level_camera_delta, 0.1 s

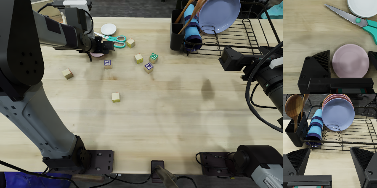R 304 305 284, 0 25 97, 100 0 0, 92. L -205 513 478, 3 78 63, 100 -1 -4, 89. Camera 526, 0 91 41, 100 0 0

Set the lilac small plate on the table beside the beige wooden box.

R500500500500500500501 L500482500500500500501
